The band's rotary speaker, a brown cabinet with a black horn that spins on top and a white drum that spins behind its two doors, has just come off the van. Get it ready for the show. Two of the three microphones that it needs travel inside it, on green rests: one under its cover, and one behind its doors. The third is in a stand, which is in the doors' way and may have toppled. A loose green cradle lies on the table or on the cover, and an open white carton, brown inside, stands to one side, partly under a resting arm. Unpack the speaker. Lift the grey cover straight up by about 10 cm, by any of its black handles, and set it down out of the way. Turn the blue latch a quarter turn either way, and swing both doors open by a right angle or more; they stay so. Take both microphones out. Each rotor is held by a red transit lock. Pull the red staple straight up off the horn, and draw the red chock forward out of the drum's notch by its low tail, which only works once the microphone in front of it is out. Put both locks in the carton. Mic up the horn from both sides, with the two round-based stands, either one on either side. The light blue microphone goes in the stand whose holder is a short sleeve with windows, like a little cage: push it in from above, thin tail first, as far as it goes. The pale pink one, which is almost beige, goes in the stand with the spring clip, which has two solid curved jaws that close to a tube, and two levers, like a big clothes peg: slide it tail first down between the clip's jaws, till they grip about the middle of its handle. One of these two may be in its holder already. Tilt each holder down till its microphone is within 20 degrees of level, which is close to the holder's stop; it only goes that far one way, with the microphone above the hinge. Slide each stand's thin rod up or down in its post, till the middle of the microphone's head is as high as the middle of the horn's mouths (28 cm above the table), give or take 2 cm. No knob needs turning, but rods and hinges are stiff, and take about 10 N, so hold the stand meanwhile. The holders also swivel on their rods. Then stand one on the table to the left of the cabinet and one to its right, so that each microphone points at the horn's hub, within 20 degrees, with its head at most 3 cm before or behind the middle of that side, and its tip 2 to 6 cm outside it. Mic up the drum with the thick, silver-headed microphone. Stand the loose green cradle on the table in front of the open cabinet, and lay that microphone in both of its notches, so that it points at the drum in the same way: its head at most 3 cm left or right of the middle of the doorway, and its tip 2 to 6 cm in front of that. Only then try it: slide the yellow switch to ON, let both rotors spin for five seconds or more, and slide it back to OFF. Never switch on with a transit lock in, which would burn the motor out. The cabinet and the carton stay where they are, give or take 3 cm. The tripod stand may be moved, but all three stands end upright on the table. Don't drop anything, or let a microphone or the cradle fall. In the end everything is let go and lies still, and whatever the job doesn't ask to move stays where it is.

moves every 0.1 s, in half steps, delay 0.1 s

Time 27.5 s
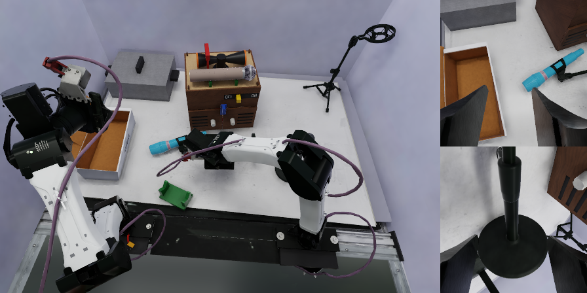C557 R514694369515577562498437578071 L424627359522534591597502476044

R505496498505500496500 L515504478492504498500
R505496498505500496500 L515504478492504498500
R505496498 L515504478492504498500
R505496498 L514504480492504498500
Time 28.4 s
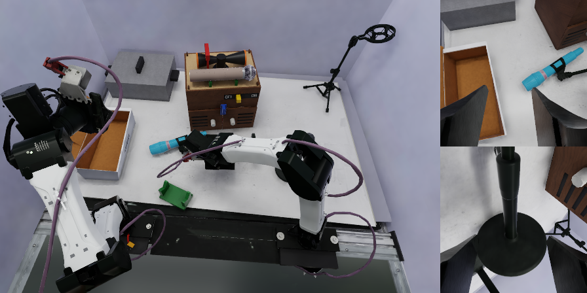C557 R515694369516575564497436576071 L424628359522535591597502476044

L511504481492502498500
L514504480492502498500
L514504480492502498500
L512506484495502497500
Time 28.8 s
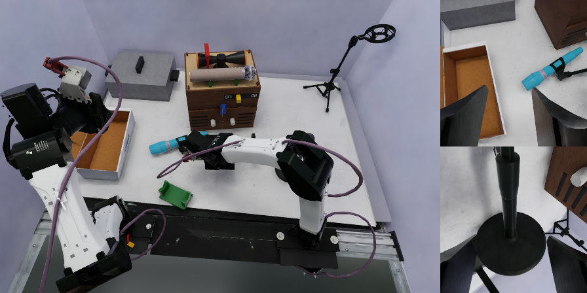C557 R515694369516575564497435576071 L424627358522535591597502476044

L509508484492502498500
L509508484492502498500
L511510485493502496500
L511508485493502496500
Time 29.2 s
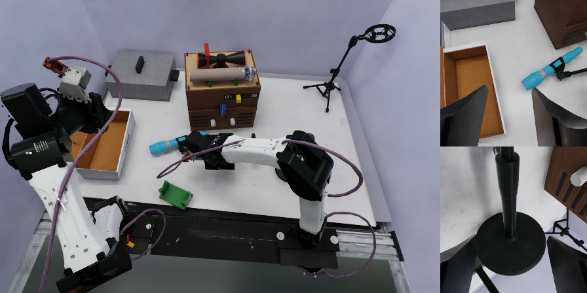C557 R515694369517575564497435576071 L424627358522535591597502476044

L511508485493502496500
R504512509497504496500 L511508485493502496500
R508526518496506495500 L511508485493502496500
R511540529495510493500 L511508485495502497500
R513548537493512492500 L511508485495502497500
R510542540495512493500 L510506487495502497500
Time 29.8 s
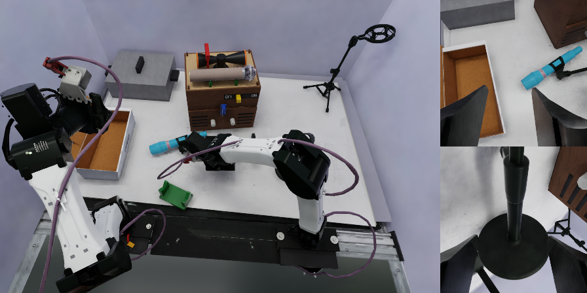C557 R516696369518575563495436577071 L424627358522535591597502476044

R504530537497510496500 L510506487495502497500
R499522534498508499500 L509506489495502497500
R500520532498508499500 L509506489
R499516527498506499500 L509504489
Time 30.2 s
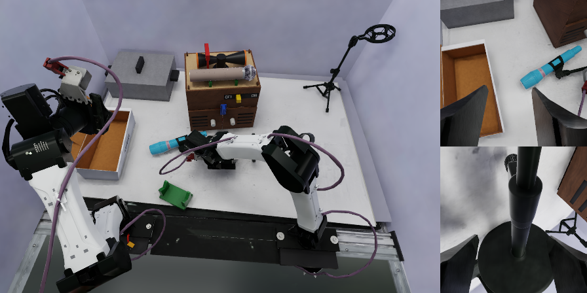C557 R518703373525576560496439579071 L425627358522536591597501476044

R499510522 L509504489
R498504515 L509504489
R495500513 L509504489
R495500513501504503460 L509504489
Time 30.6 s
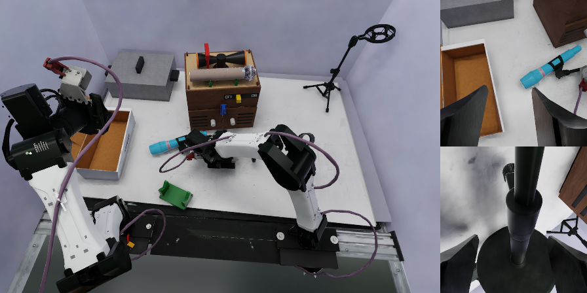C557 R518704374527576559497440580071 L425628358522536591597501476044

R495502513501504503460 L509504489
R495502513499504502460 L508502491
R498502512500504500467 L506500494
R498502512500504500472 L503500495
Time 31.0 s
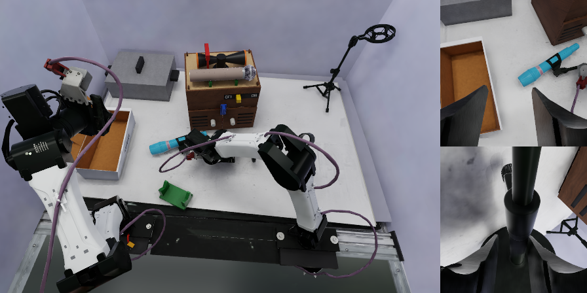C557 R518704374527576559497439580028 L425628357523537590597500475044

R499510506496502503484
R499510506496502503484
R499510506496502503484
R497510505
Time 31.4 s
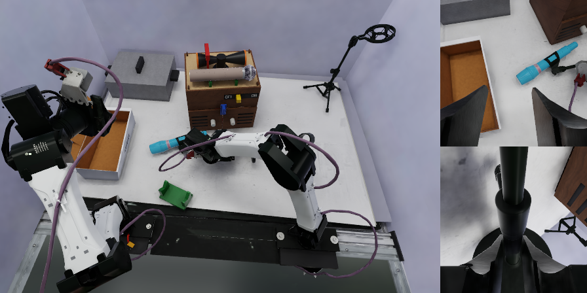C557 R518703375527575560497438579017 L426628356524537590597499475044

R499510506
R497510505
R497510505
R498494508
R498478508499502502490
R498460512502504501490
R498442515506504501490
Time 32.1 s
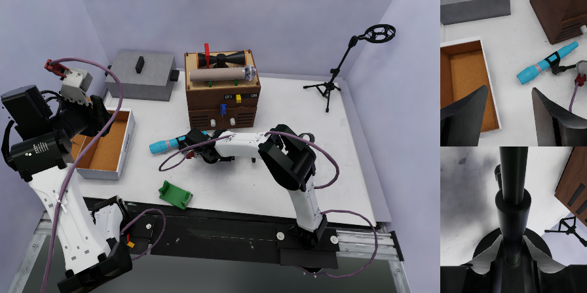C557 R518703375527575560497438579017 L426628356524537590597500475044

R501422519511504501490
R503408523516504500490
R506402522516504500490
R506394522518504501490
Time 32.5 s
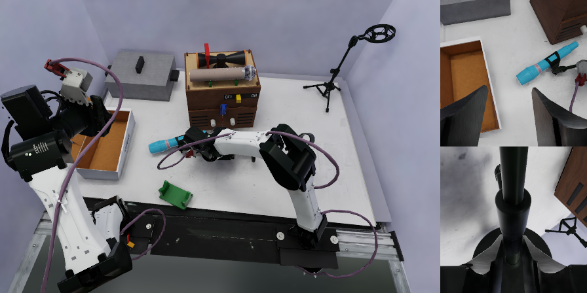C557 R518701375527577558497441581017 L426628356524537590597500475044

R506390522517504503490
R507384520519504504490
R507380520519504504490
R510378519519504504490
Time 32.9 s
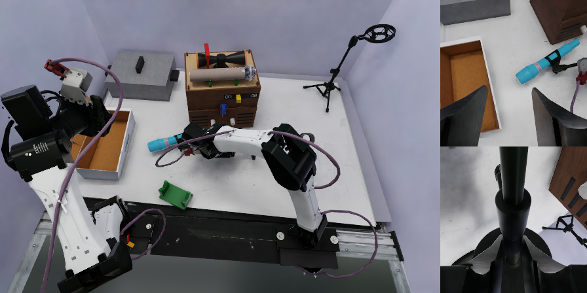C557 R517698375528577557497441581017 L426628356524537590597500475044

R510380519519504504490
R512382516519504504490
R513394517519504504490
R513404517519504504490
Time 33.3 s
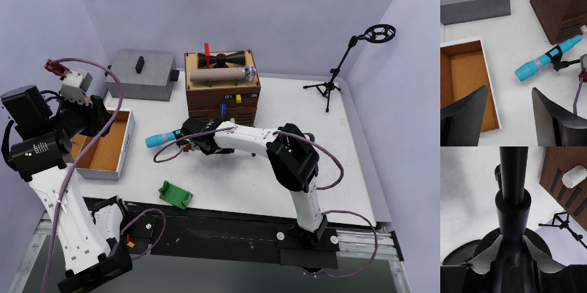C557 R517692376527577558497441581017 L426628356524537590597500475044

R513414517519504504490
R512418516519504504490
R511418518519504504490
R511418518519504504490
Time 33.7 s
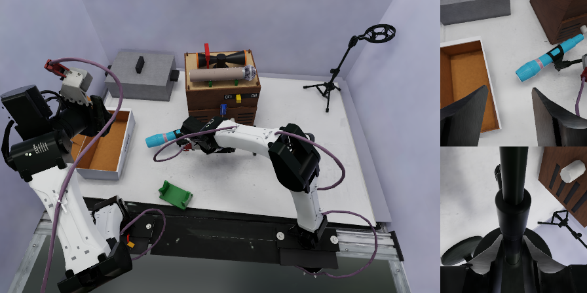C557 R517690375528577557496441581017 L426628356524537590597500475044

R510418519520504505490
R507418520520504505490
R507418520520504505490
R508418518520504505490
R507418520520504505490
R507420520520504505490
R510418515521508516490
R508416509519510527490
R509412500518512542490
R510414494518514554490
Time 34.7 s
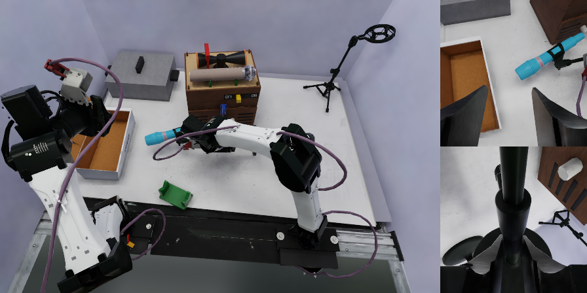C557 R517688375526578557500441581017 L426628356524537590597500475044

R512424491516514562490
R506432490515514563490
R498438492514512565490
R490440494515510568490
